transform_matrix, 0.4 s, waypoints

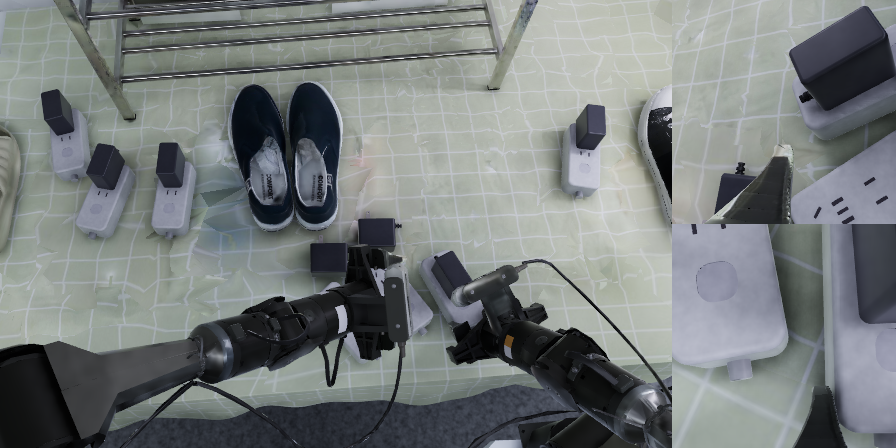R 178 -213 32, 44 19 -88, 38 -93 -1, 51. L 212 -104 100, 35 -70 -63, -89 -4 -45, 78. Camera -3 -6 854, 39 -2 -92, -7 -100 0
right matrix: 0.812 0.378 0.444 0.178 0.327 -0.926 0.191 -0.213 0.484 -0.010 -0.875 0.032; gripper: 0.051
left matrix: -0.291 -0.890 0.351 0.212 -0.716 -0.041 -0.697 -0.104 0.635 -0.454 -0.625 0.100; gripper: 0.078

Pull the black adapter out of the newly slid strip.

right matrix: 0.820 0.378 0.429 0.171 0.331 -0.926 0.183 -0.216 0.466 -0.008 -0.885 0.030; gripper: 0.048
left matrix: -0.064 -0.926 0.371 0.204 -0.517 -0.287 -0.806 -0.108 0.854 -0.244 -0.460 0.108
